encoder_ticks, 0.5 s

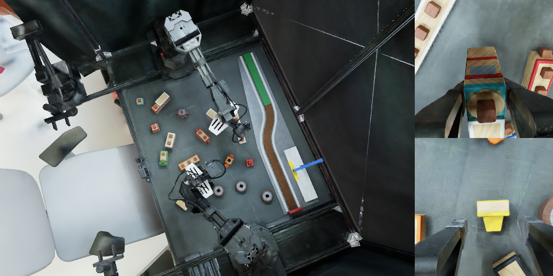R joints 26 15 24 -34 62 124, -62 -112 35, 48 12 -87, 21 -98 -2, 47. L joints 11 14 8 0 68 -21, 73 77 88, 0 1 -100, -86 -50 0, 31. Camera -107 -197 1349, 8 18 -98, 93 -37 1
2340,2215,2323,1667,2749,3456,47,2172,2211,2136,2050,2826,1814,31

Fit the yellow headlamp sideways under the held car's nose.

2328,2238,2331,1655,2724,3463,43,2172,2211,2136,2050,2826,1814,0
